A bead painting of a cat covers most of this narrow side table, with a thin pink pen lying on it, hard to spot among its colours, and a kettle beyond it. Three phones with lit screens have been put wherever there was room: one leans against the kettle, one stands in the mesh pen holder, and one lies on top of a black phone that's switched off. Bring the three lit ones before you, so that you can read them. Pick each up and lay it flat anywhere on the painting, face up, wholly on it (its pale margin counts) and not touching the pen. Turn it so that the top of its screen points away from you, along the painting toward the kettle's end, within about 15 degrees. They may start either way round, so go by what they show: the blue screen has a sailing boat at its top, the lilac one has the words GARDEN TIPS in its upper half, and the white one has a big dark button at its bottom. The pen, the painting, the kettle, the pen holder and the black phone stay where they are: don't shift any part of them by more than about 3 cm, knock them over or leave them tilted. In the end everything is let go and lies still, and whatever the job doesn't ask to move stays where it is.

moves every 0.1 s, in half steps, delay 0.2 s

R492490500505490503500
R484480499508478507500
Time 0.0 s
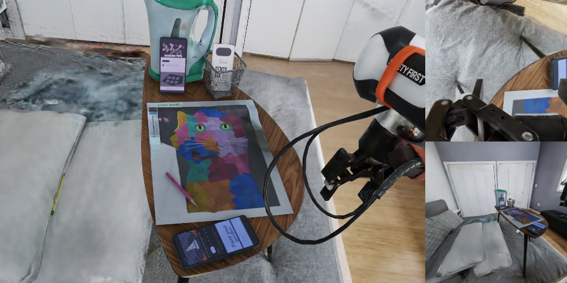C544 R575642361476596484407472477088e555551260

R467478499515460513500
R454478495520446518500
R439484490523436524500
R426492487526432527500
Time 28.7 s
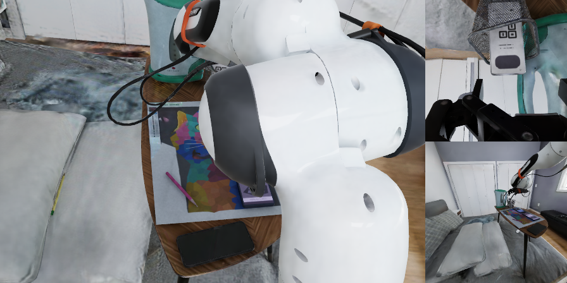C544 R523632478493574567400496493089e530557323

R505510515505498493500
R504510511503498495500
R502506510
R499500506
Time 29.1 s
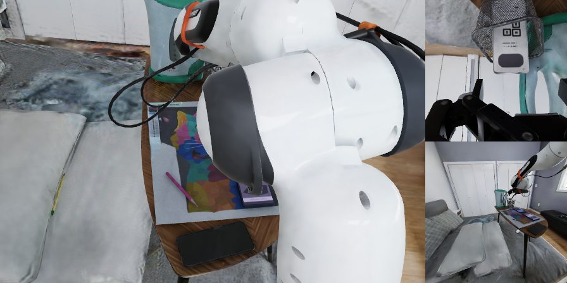C544 R524633479494573569400500492089e529558324

R499494504
R498494502
R498496500
hold
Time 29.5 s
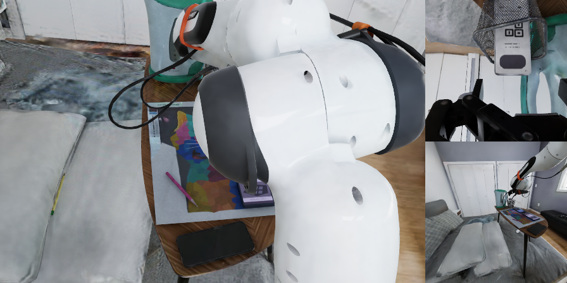C544 R524633480494572569400500491089e529559325

hold
hold
R499518516
R497534535
R497550554
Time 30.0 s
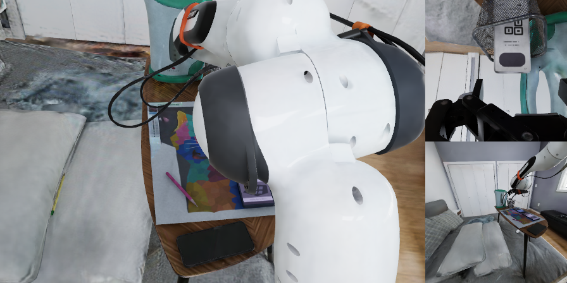C544 R524633481493572569400499491089e528560327

R497560566
R497558566
R496550560
R496536550
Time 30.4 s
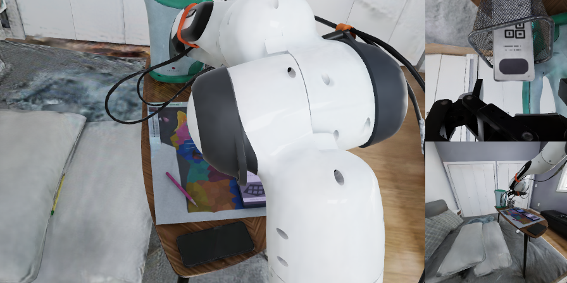C544 R524640486493572569400499492089e527564332

R495526542
R494514532
R495508526
R495502517502500500462
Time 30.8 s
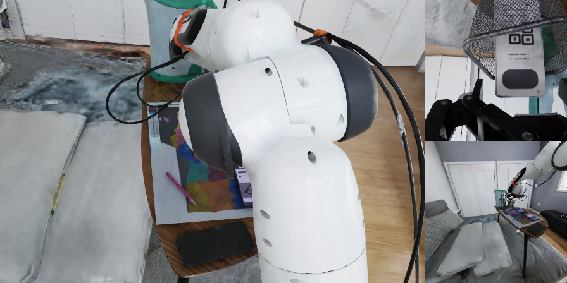C544 R524647493494573569400500492089e525570339

R496498511502500500462
R495496507502500500465
R497496505502500500475
R496494503500500500485
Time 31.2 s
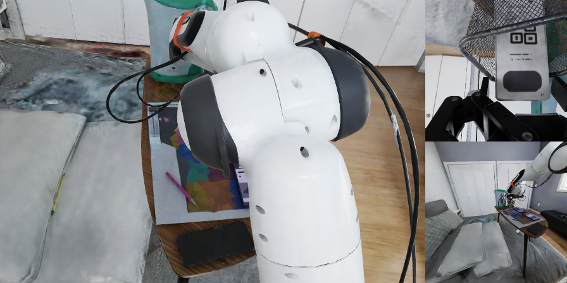C544 R524647494494572569400500492065e524571340

R496496503500500500488
R496496503500500500488
R496496503500500500488
R498496502
R498496500
